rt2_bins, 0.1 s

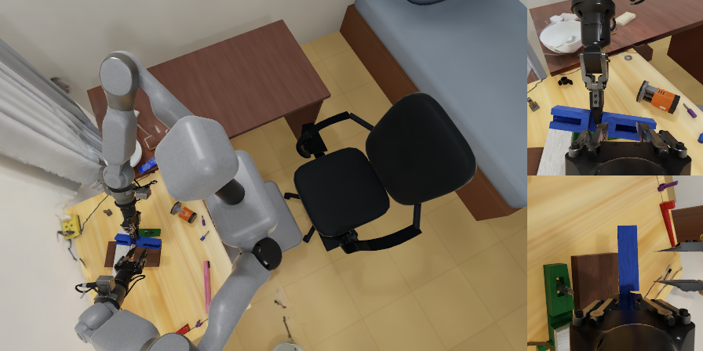R 426 -74 127, 33 62 -71, 30 65 70, 14. L 403 -24 166, -30 -64 -71, -89 45 -3, 39. Camera -7 210 1188, -13 -28 -95, -90 43 0

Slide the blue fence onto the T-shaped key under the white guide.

0 133 134 128 131 127 131 255 130 132 129 126 134 140 170
